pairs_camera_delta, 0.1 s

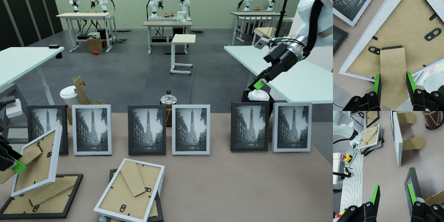R 326 -89 710, -72 69 8, 9 -3 100, 52. L -400 139 516, 30 68 67, 64 38 -67, 48. Camera 565, 0 -84 -54

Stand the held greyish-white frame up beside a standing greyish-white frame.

R: position x=-37 y=-8 z=-21 rotation rx=-0.5 ry=+2.1 rz=+1.4 grip=+1 | L: position x=+64 y=-35 z=+1 rotation rx=-3.1 ry=-4.6 rz=-5.8 grip=-40
